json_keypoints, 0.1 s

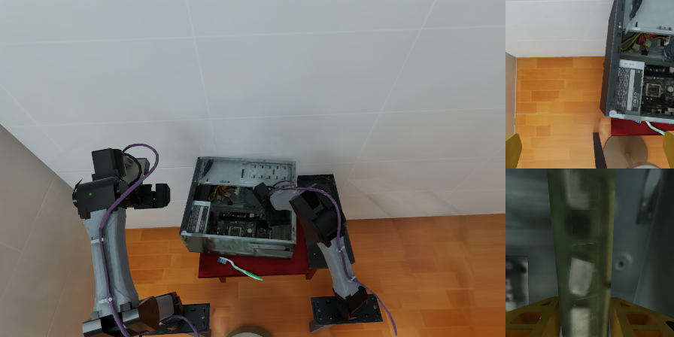R 344 -106 42, 13 -23 -96, -5 -97 23, 26. L 274 308 428, 48 -2 -88, -1 -100 2, 93. Camera -118 16 1108, 57 -1 -82, -5 -100 -2
{"right": {"points": [329.2, -78.1, 157.6, 345.5, -83.6, 36.6, 343.4, -128.6, 47.3]}, "left": {"points": [216.5, 310.1, 533.2, 273.3, 251.3, 428.8, 274.9, 364.1, 427.1]}}

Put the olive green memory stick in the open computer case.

{"right": {"points": [331.6, -77.1, 157.2, 348.4, -83.3, 36.8, 346.6, -123.0, 45.5]}, "left": {"points": [216.3, 310.0, 533.4, 273.2, 251.1, 429.1, 274.8, 364.0, 427.3]}}
